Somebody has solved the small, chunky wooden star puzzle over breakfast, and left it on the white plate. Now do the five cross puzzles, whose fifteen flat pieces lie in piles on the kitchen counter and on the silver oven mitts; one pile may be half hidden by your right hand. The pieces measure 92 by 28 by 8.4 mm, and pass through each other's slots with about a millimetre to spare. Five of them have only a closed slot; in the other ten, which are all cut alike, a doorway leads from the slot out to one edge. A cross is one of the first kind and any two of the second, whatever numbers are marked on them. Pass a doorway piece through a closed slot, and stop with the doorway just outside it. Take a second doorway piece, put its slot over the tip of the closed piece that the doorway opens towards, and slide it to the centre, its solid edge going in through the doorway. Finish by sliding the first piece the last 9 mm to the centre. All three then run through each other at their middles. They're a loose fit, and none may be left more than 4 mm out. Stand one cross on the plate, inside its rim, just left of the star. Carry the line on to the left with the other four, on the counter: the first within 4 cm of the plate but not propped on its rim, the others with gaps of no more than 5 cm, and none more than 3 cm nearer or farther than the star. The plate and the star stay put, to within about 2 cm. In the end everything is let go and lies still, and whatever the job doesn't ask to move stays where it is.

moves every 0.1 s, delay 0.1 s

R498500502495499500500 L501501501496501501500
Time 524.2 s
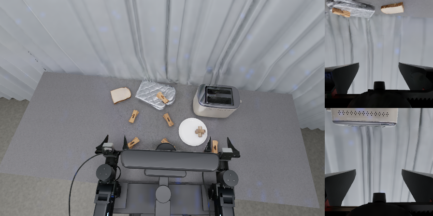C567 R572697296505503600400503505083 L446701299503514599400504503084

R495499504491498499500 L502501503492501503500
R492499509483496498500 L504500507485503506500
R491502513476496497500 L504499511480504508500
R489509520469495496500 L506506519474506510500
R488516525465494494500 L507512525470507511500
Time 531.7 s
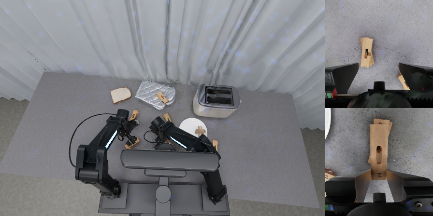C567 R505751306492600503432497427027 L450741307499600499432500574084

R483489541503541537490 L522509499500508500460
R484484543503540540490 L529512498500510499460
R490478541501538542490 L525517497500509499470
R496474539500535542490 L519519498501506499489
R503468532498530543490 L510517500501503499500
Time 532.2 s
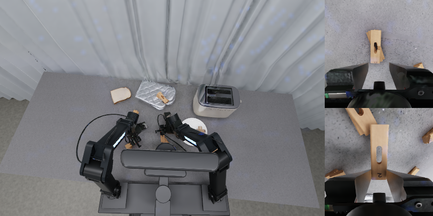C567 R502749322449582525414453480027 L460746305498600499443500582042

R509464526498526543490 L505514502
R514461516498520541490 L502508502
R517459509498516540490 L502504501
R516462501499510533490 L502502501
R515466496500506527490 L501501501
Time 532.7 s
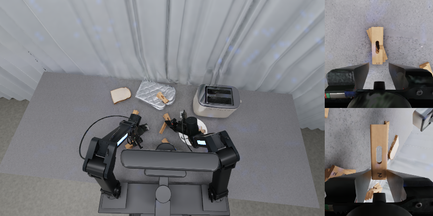C567 R510737329424544547456411512027 L462750305499600499445500583040

R511474494500502519490
R508481495501501514490
R504488498502500507490
R501492500502500503490
R500494501
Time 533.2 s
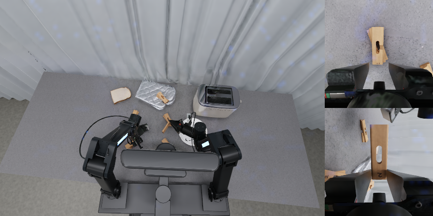C567 R514729327418526551479403515027 L462750304499600499445500583040

R500495501
R500495501
R500495501
R500496500
R500497500
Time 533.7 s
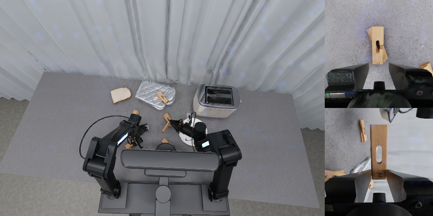C567 R514729327418525551480403515027 L462750305499600499445500583040

R500498500
hold
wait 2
L500506500
L500511500
L500516500
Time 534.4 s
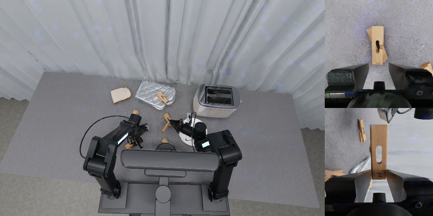C567 R514728327418524551480403514027 L462751305499600499445500583040

L501518500
L501517500
L500515501
L500510501
L500505500
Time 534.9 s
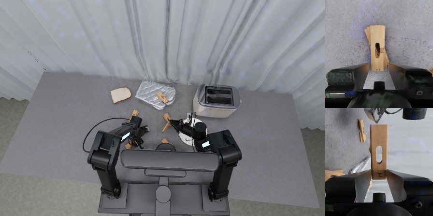C567 R514728327418524551480403514027 L462759305499600499445500583040

L500502499
L500501499
L499501499
hold
L500500499500501501475
L500500499500501501475
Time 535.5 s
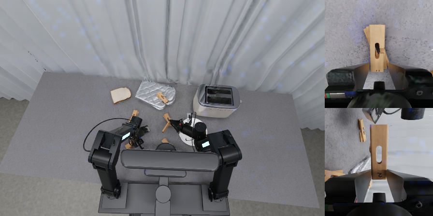C567 R514728327418524551480403514027 L462760305499600499445500583035

L499500499500501501487
L499500500500500500489
L499500500500500500489
L500500499500500500489
L500498499
L500495500
L500488500
L500483500
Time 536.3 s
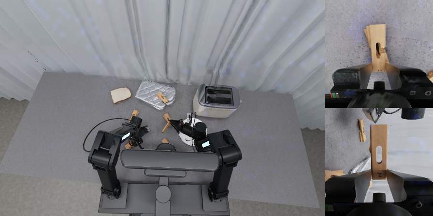C567 R514728327418524551480403514027 L462759305499600499445500583028

L502475504500491499490
L505470507499482498490
L510473513497466496490
L513480515495453494490
L515486516493445494490
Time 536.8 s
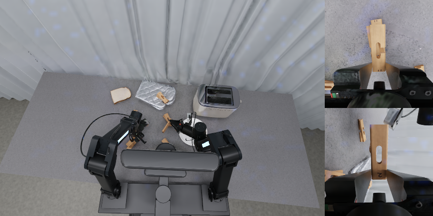C567 R514728327418524551480403514027 L465748309502600499424502565028

L515489516492442494490
L514490517491441495490
L514491517490441496490
L514491517488441497490
L513490516487441497490
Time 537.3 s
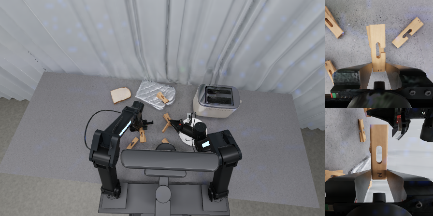C567 R514728327418524551480403514027 L473743318513599494403512480028

L512490516486442497490
L511491516485442498490
L513491513485445499490
L514491509484449500490
L518490503486458500490
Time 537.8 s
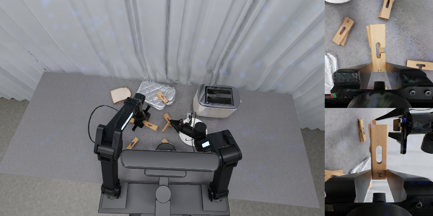C567 R514728327418524551480403514027 L480738326525596490455503411028

L521491497488467500490
L519493493492480501490
L514495493496489501490
L506497495498495501490
L500498499
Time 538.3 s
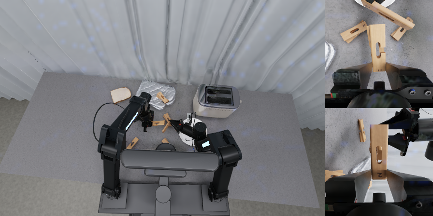C567 R514728327418524551480403514027 L489735325529595487490490401028

L497499501
L497498501
L498499501
L498499500
L498499500
L498499500
